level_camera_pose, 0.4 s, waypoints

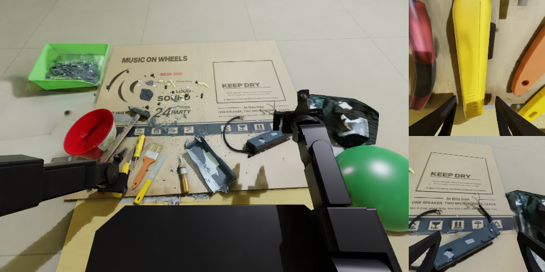R 305 519 392, 12 54 83, 99 -17 -3, 99. L -340 726 180, -1 100 -9, 100 0 -7, 49. Base. Camera 757, 0 86 50, 100 1 0
R576630348512554583599483497099 L415681295499600491600500493049 B500500500

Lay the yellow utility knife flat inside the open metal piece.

L414682295499600491600500494048
